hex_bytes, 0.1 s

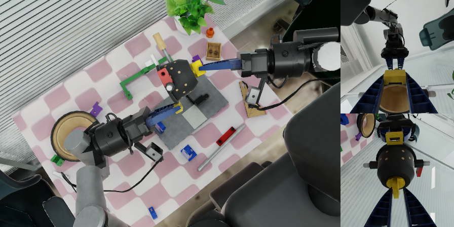R 85 762 319, -99 14 -5, -10 -88 -46, 20. L 13 820 230, 88 -26 39, 6 88 47, 38. Camera 1120, 0 97 25, 100 0 0

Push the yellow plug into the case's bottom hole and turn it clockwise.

80180477A800800800D00800800800800800800FFF
